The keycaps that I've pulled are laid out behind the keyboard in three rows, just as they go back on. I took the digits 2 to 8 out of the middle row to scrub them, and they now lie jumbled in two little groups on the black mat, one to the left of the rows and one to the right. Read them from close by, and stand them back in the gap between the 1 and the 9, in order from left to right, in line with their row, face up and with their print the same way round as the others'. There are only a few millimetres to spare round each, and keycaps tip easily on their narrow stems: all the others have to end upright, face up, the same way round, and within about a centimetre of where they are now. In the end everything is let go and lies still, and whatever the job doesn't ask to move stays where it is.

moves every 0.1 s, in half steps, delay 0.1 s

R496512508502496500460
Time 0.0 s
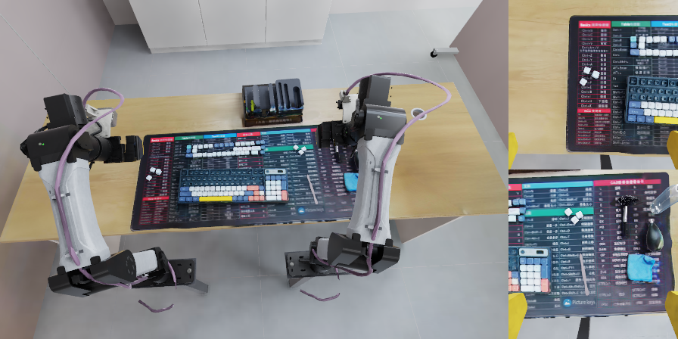C563 R558656353499589546600500504094 L408654343495587549600502507094

R491524513506490500460
R480544531514480499460
R471550544522472499471
R473532544526474498480
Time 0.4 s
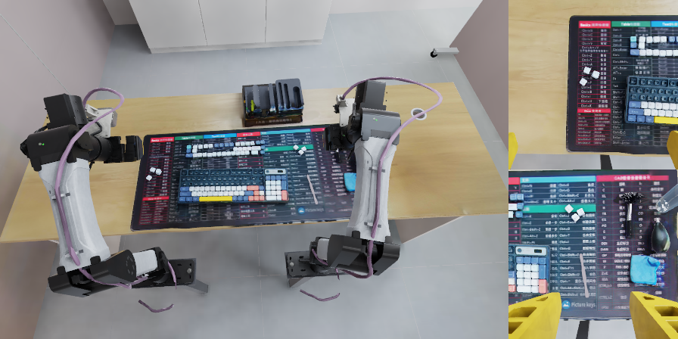C563 R557664355496589545600500508039 L408654343495587549600502507094

R472526558530472498494
R470526568534468498500
R470528566532468498500
R468530570532468498500
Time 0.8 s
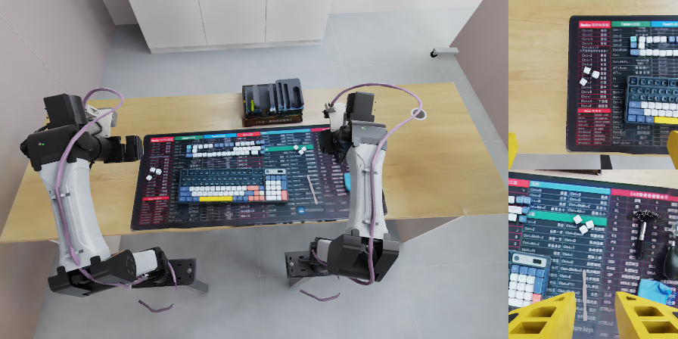C563 R553673361490585551598499520027 L408654343495587549600502507094

R467528576534466498500
R467530578532466498500
R469538580528466498500
R467542582528466498500
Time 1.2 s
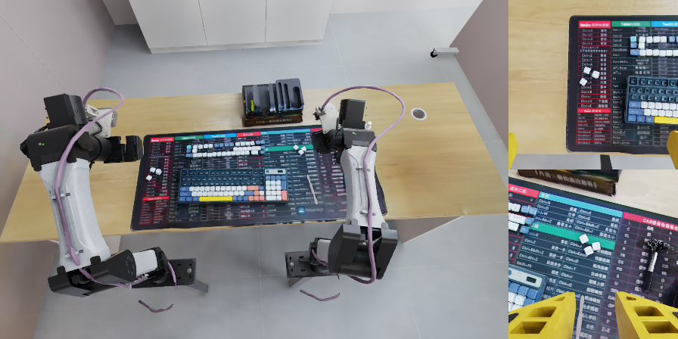C563 R550681370483580558594496533027 L408654343495587549600502507094

R467544582528466500500
R465546580526464500500
R465544580524466500500
R463544576524466500500
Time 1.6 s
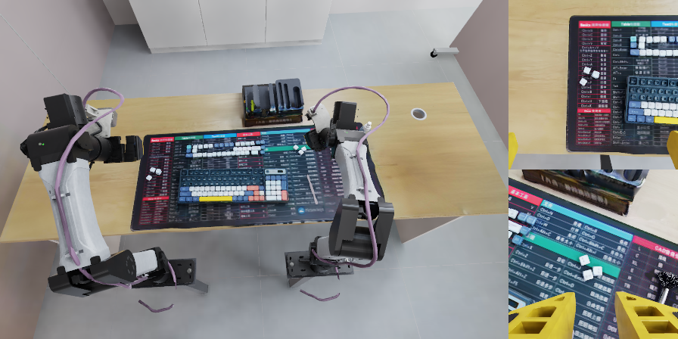C563 R546691380475575561589493546027 L408654343495587549600502507094

R464548570522466499500
R466554566520468501500
R468556564516468501500
R469562554512470503500
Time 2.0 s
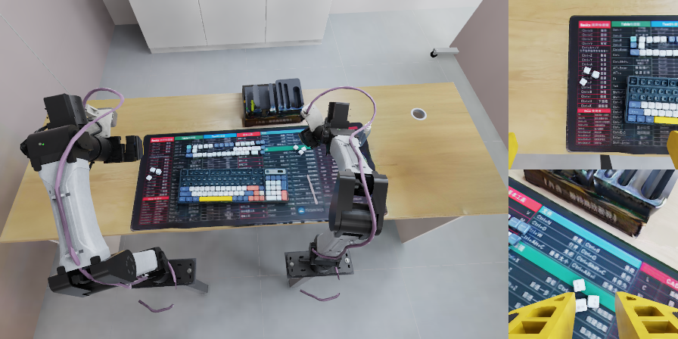C563 R543702390466572561582490557027 L408654343495587549600502507094

R469564548508472503500
R471554546508476503500
R476528539510480503500
R479520523506486502500
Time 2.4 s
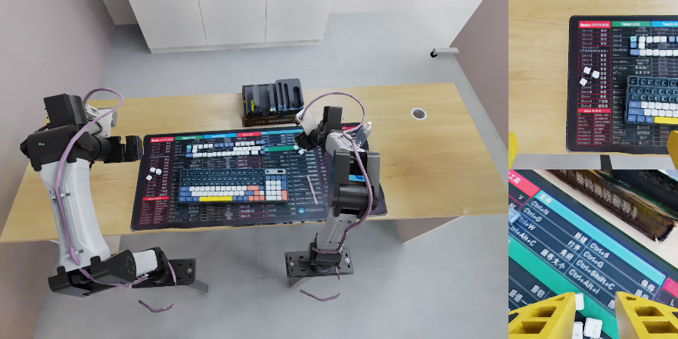C563 R540716395460573556575492565027 L408654343495587549600502507094

R482516507502490502500
R484520501498492504500
R484526495494492504500
R486528493494492504500
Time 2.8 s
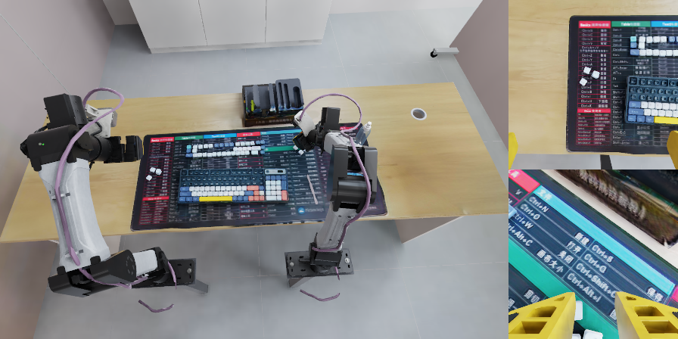C563 R539719396458573554573492567027 L408655343495587549600502507094

R486524493494494504500
R487520491494494504500
R487520487494494504500
R487522485492494503500
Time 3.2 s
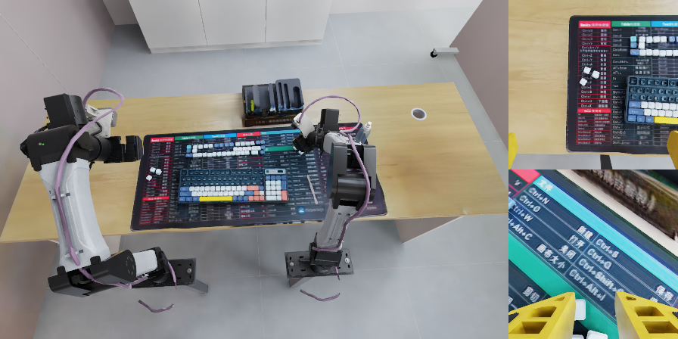C563 R539721395458574553573494568027 L408655343495587549600502507094

R487526481492494503500
R485526481490496505500
R487524481492496505500
R487518485492496505500
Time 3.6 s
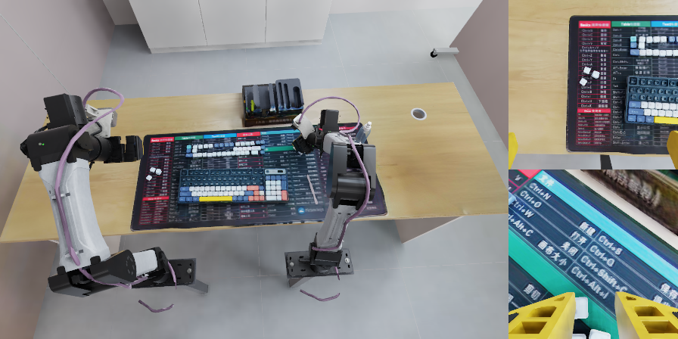C563 R539723395457574552573494568027 L408655343495587549600502507094

R487516485494496504500
R487516487494496504500
R487516487494496504500
R489512489494496504500
R493508492496496504500
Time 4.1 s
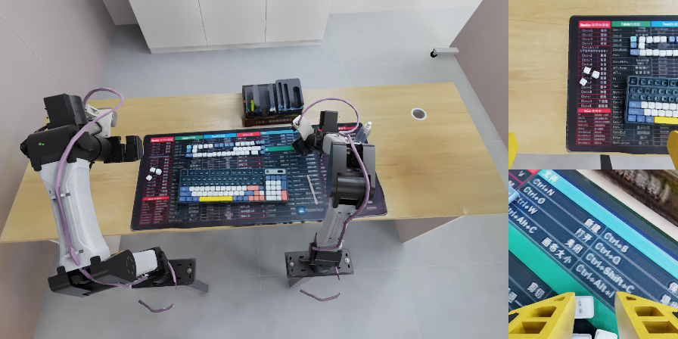C563 R538724394456575550572496569027 L408655343495587549600502507094

R496504494
hold
hold
hold
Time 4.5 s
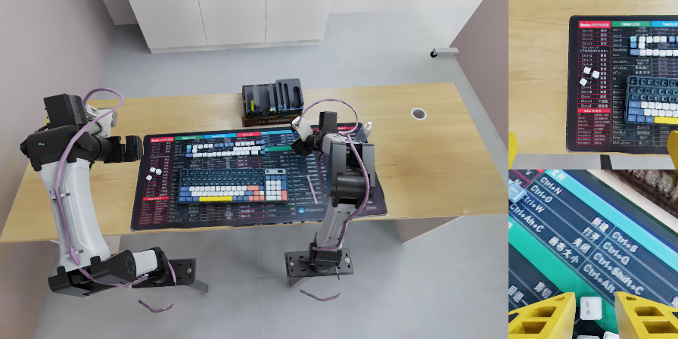C563 R537725393454575548571498570027 L408655343495587549600502507094

hold
hold
R502508500498502500500
R502512498
R502516498496502500500
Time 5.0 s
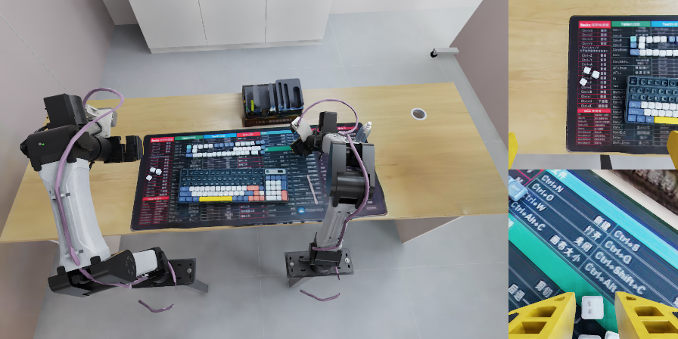C563 R537725393454575548571499570027 L408655343495587549600502507094

R502516498
R502516500496502500500
R502516500
R502510502
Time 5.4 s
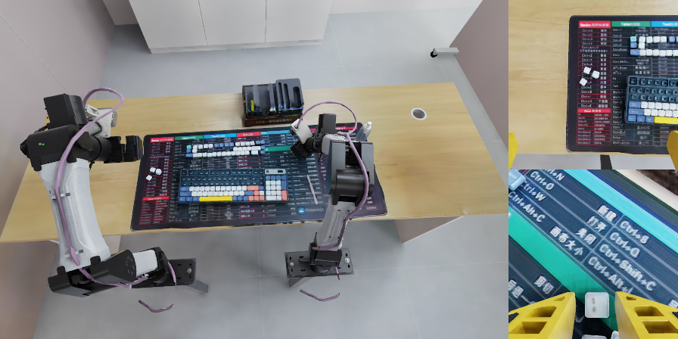C563 R537728391454576545571501570027 L408655343495587549600502507094

R502502504
R502498506
R502496506
R502496506
R502496506
R502496506
R502498506
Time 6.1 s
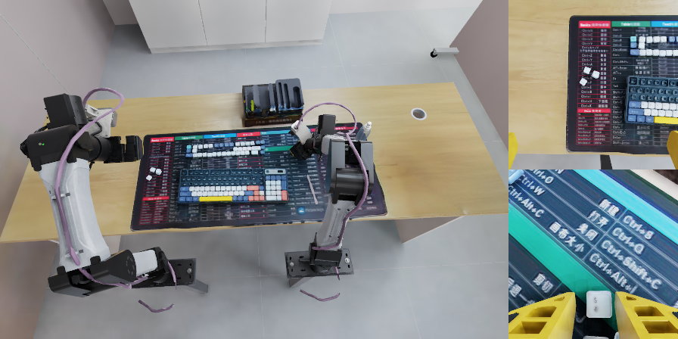C563 R537729391454577545571502570027 L408655343495587549600502507094

R502498504
hold
hold
hold
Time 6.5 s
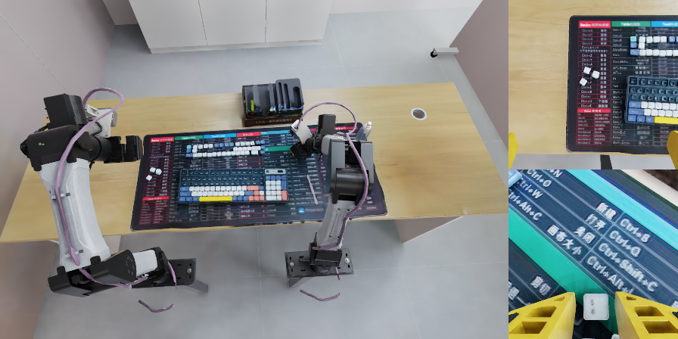C563 R537729392454576546571501570027 L408655343495587549600502507094

R502500500498500498485
R500498500500500500485
R500496500500500500492
R500494502
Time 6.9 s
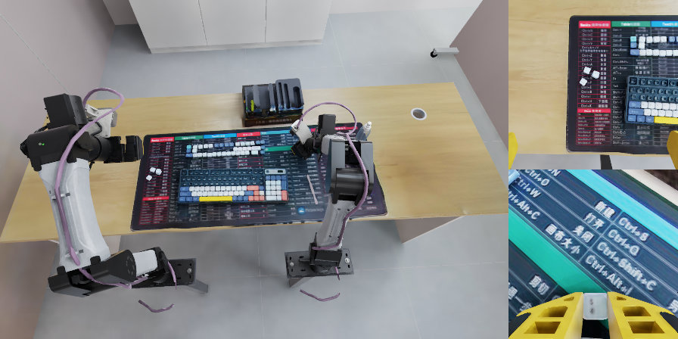C563 R537729392455576546572501570016 L408655343495587549600502507094

R500482504504500500500
R500472506506500498500
R499454510512500499507
R501436514516500499500
R483406519524504500500
R467386520530508500500
R439404518524514504500
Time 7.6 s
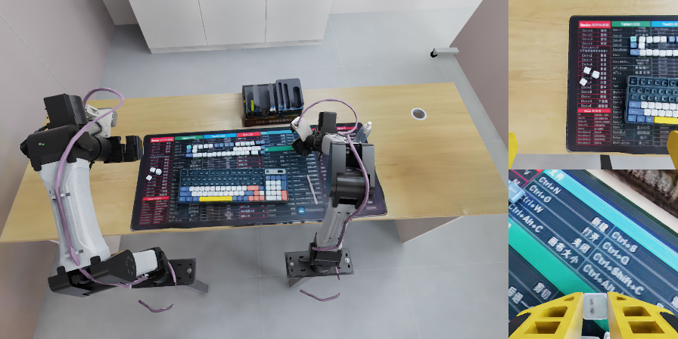C563 R536723393456574550572496569016 L408655343495587549600502507094

R423432517518520507500
R421460517511524509500
R449476513505524508500
R453470517507526508500
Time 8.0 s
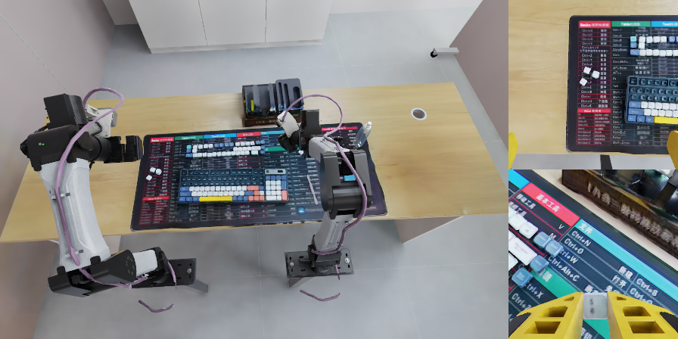C563 R522716393456570556575494566016 L408655343495587549600502507094

R447462521509528511500
R433458520511530511500
R443462516509524509500
R447464517509526511500
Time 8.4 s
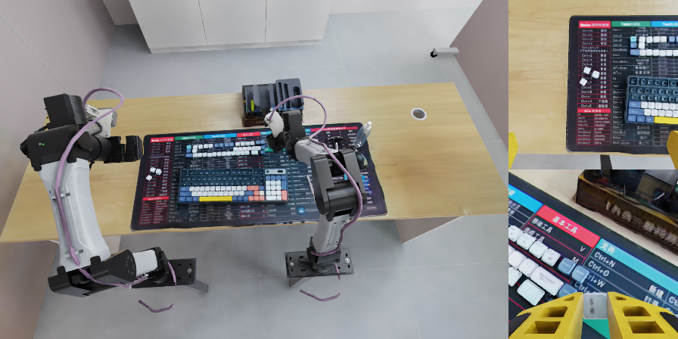C563 R511715393459569559581497559016 L408655343495587549600502507094

R447462521509528511500
R434460524509532511500
R442462524509524511500
R442464526509526511500
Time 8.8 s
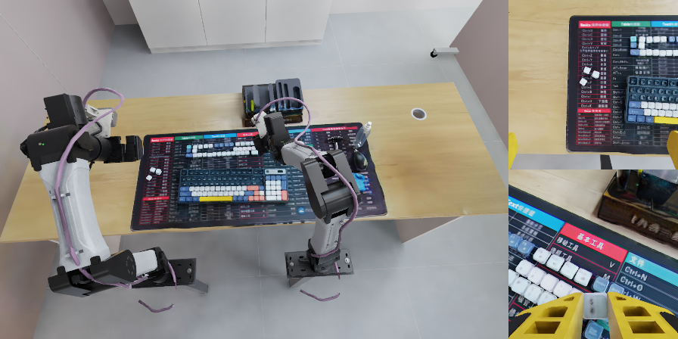C563 R499713392463568563586500552016 L408655343495587549600502507094

R444474527505530510500
R432476526503532510500
R441478518503524508500
R445482515501526508500
